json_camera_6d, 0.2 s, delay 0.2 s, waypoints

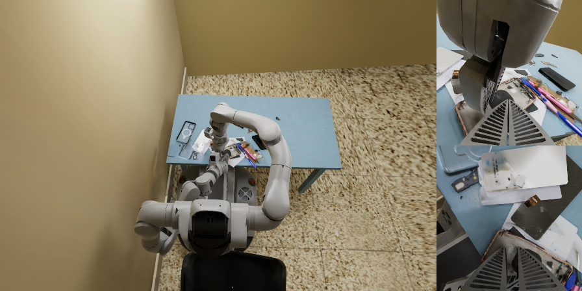R 13 48 1482, 3 49 87, 54 -74 40, 18. L 52 62 1470, 37 -39 84, 92 5 -38, 0. Camera 1354, -1 -48 -88
{"right": {"position": [0.013, 0.048, 1.482], "rotation": [-0.839, -0.463, 0.285, 0.543, -0.739, 0.398], "gripper": 0.018}, "left": {"position": [0.052, 0.062, 1.470], "rotation": [-0.105, -0.920, -0.377, 0.924, 0.050, -0.379], "gripper": 0.000}}

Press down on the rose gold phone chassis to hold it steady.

{"right": {"position": [0.010, 0.048, 1.483], "rotation": [-0.841, -0.468, 0.271, 0.540, -0.742, 0.397], "gripper": 0.018}, "left": {"position": [0.053, 0.059, 1.474], "rotation": [-0.107, -0.919, -0.380, 0.924, 0.050, -0.380], "gripper": 0.000}}
